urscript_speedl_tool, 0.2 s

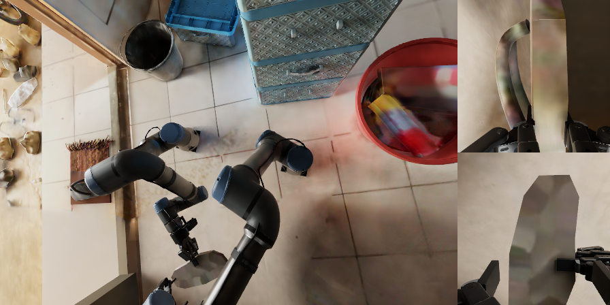R -371 763 -451, 0 100 0, -57 0 82, 88. L -350 885 -390, 57 10 -82, -2 -99 -13, 26. Camera 1123, -22 97 11, 97 23 0

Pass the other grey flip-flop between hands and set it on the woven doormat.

speedl(in_tool([0.000, 0.000, 0.000, 0.00, 0.00, 0.00]), a=5) # right
rq_move(0) # right
speedl(in_tool([-0.353, 0.004, -0.089, 0.34, -0.33, 0.79]), a=5) # left
rq_move(233) # left
